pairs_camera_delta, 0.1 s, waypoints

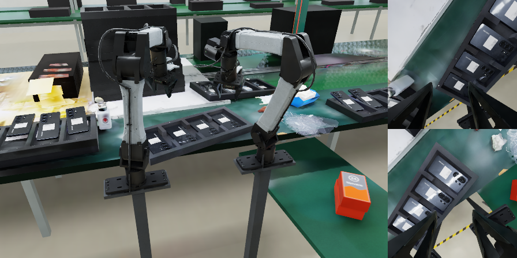R 134 -130 1130, 7 68 73, 94 20 -28, 65. L -128 -151 1175, 2 74 67, 87 31 -37, 65. Camera 646, 0 -86 -50

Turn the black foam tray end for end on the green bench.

R: position x=-8 y=+29 z=+1 rotation rx=-1.3 ry=+9.1 rz=+5.1 grip=-3 | L: position x=+25 y=+8 z=+26 rotation rx=-2.6 ry=+7.2 rz=+6.5 grip=-3
